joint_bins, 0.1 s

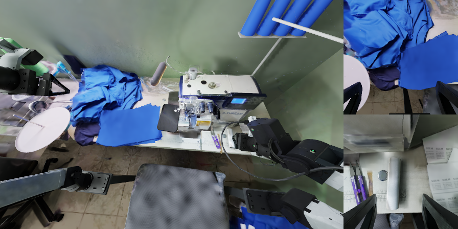R joints 35 66 35 -34 17 31, 235 -295 84, 50 -1 -87, 0 -100 1, 61. L joints 13 77 97 -83 6 11, 278 447 314, 46 1 -89, 1 -100 0, 98. Camera 62 -3 566, 50 8 -86, 9 -100 -4

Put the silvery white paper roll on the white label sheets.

129 130 127 130 128 129 154 128 128 128 128 128 128 255
